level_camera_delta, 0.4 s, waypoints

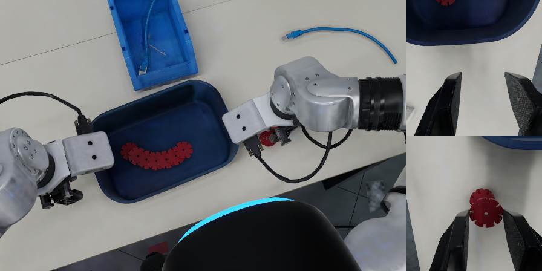R 112 639 209, -6 100 -4, -40 2 92, 31. L -195 593 110, 12 99 4, 34 -1 -94, 41. Camera 693, 0 96 30, 100 0 0

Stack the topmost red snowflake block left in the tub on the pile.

R504522500501506498494 L500500500500500500499
